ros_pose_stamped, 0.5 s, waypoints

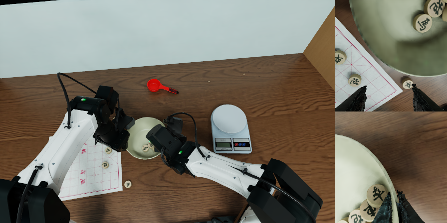R 322 -28 100, 66 8 -74, -14 -96 -24, 8. L 292 140 145, -3 -12 -99, -55 -83 12, 37. Camera 23 -15 813, 50 -3 -87, -10 -99 -2
right_pose: {position: {x: 0.3222, y: -0.0277, z: 0.1003}, orientation: {x: -0.927, y: 0.109, z: -0.348, w: 0.087}}
right_gripper: {position: 0.0075}
left_pose: {position: {x: 0.2918, y: 0.1399, z: 0.1453}, orientation: {x: 0.955, y: -0.288, z: 0.003, w: 0.063}}
left_gripper: {position: 0.0367}

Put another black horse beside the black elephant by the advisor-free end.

right_pose: {position: {x: 0.3223, y: -0.0277, z: 0.1005}, orientation: {x: -0.927, y: 0.109, z: -0.348, w: 0.087}}
right_gripper: {position: 0.0000}
left_pose: {position: {x: 0.3148, y: 0.0729, z: 0.1397}, orientation: {x: 0.925, y: -0.369, z: -0.020, w: 0.087}}
left_gripper: {position: 0.0361}
